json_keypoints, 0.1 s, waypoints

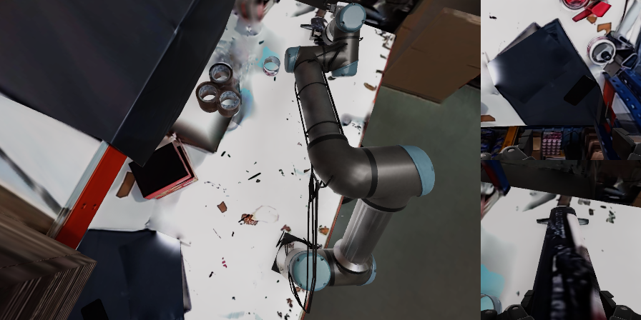R 223 -1008 215, 10 -45 -89, -98 -21 0, 75. L 379 235 428, 47 0 -88, 1 100 1, 87. Camera 259 -230 1079, 9 -22 -97, -92 -39 0
{"right": {"points": [210.9, -953.2, 320.9, 269.2, -997.9, 214.7, 176.1, -1017.5, 214.5]}, "left": {"points": [322.6, 235.4, 533.4, 380.1, 288.9, 428.0, 378.9, 181.7, 427.4]}}

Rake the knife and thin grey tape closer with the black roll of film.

{"right": {"points": [206.4, -927.9, 333.5, 244.9, -975.4, 226.7, 191.3, -986.7, 226.5]}}
